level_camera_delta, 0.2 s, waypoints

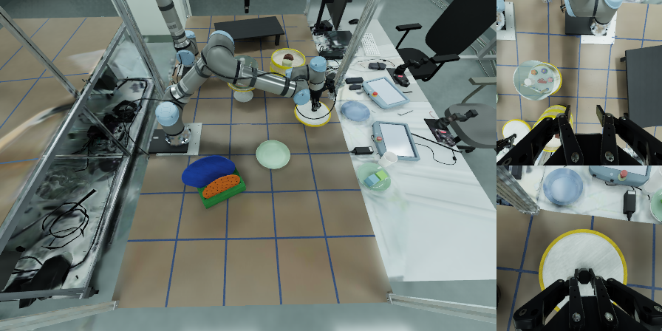R 399 885 903, 23 97 4, 16 1 -99, 27. L -15 560 1377, -1 100 0, -7 0 100, 57. Camera 998, -1 87 49, 100 1 0

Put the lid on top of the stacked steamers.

R483435538500500499473 L500500500500500500499
